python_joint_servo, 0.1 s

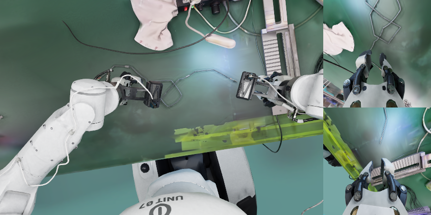R joints -121 -24 104 -128 -38 -31 61, 255 -292 96, 16 31 -94, 88 -47 0, 21. L joints 46 -56 -29 -106 63 -55 -64, 358 70 88, 14 -28 -95, -88 40 -24, 20. Camera 295 -79 857, -3 11 -99, -25 -96 -9
right.servo_j([-2.110, -0.422, 1.823, -2.232, -0.667, -0.543, 1.070])
right.gripper.move(0.021)
left.servo_j([0.796, -0.979, -0.509, -1.856, 1.101, -0.961, -1.109])
left.gripper.move(0.020)

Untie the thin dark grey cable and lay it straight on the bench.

right.servo_j([-1.823, -0.380, 1.478, -2.214, -0.705, -0.464, 1.114])
left.servo_j([0.633, -1.025, -0.314, -1.783, 1.086, -1.002, -1.073])
